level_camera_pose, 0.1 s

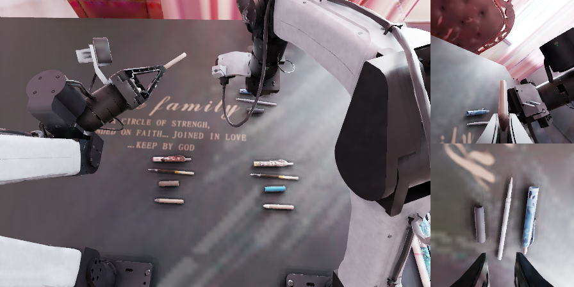R 84 475 360, -1 99 14, 5 -14 99, 22. L -128 379 334, 75 2 66, 45 -75 -49, 9. Camera 557, -3 91 42, 100 3 0
R521619340499599514505486599022 L468595333575502566545425451009

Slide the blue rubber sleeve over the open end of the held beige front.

R522623336500600501507499600023 L468595333575502566545425451000
